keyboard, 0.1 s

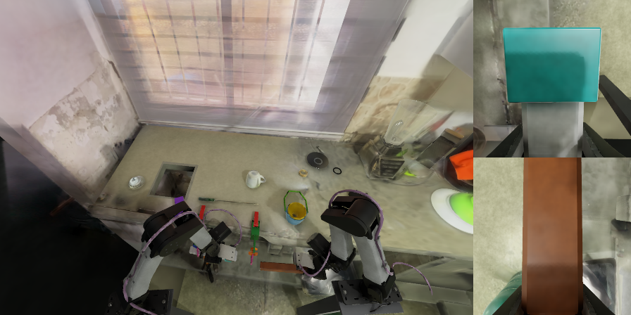R 295 999 198, -36 93 -4, 11 8 99, 30. L -84 1003 260, 17 98 3, -16 6 -99, 30. Camera 875, 0 77 64, 100 0 0

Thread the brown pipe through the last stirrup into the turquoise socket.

R> a2 f6 x11 L> x11
